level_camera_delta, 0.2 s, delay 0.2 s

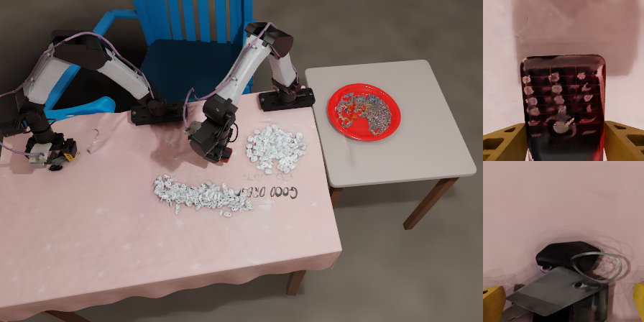R -635 1151 711, 2 97 -26, -100 0 -6, 93. L -99 1104 712, -17 97 15, 36 -8 93, 51. Camera 1239, -1 85 52, 100 1 0

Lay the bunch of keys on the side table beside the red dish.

R507506501502501498501 L500500500500500500495
